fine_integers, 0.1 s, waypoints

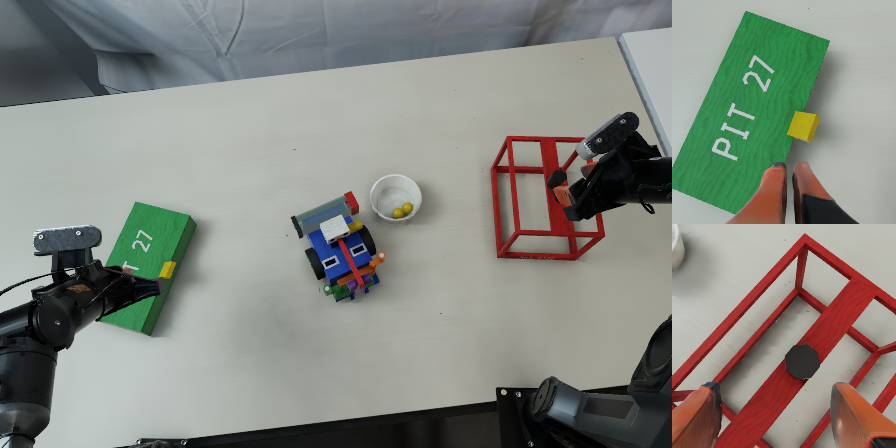R 315 -378 181, 46 28 -84, 49 -87 -2, 49. L 259 298 182, 52 -4 -85, -5 -100 1, 0. Camera 9 -5 867, 39 -1 -92, -12 -99 -4
31480,-37824,18056,-27788,-7170,-8049,4895,25905,29849,18166,29988,-672,8489,0

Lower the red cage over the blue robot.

31862,-38943,18275,-28093,-6870,-8266,4984,25830,30866,19166,30115,-54,8864,0
